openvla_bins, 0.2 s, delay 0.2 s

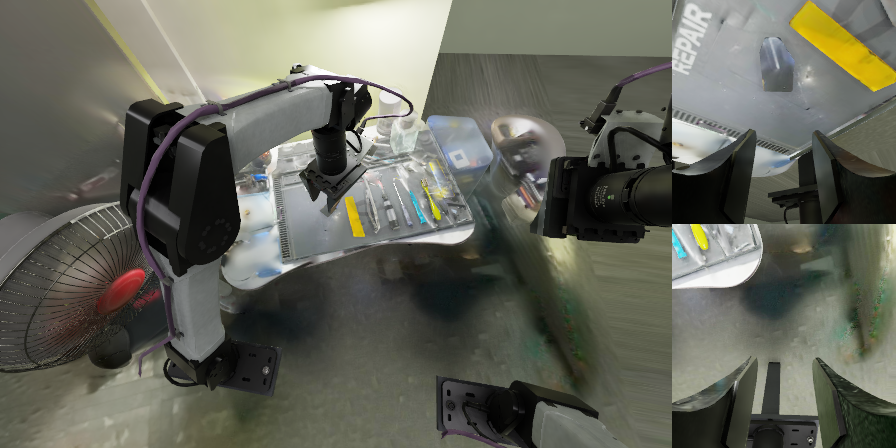R 325 2 397, 13 -5 99, 99 7 -13, 45. L -25 -52 588, 6 46 89, 74 57 -34, 46. Camera 564, -8 -44 -90

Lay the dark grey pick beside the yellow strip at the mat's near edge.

128 128 128 128 128 128 131 130 129 135 128 128 128 136
